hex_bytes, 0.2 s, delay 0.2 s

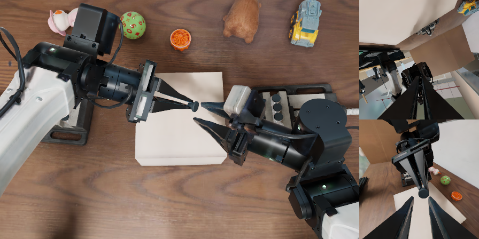R 38 503 151, -87 23 44, 46 2 89, 27. L 7 501 171, 93 34 -16, 29 -39 87, 8. Camera 712, -1 96 27, 100 1 0

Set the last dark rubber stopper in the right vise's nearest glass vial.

7FF8008008087F57F0B29800800800800800800F45
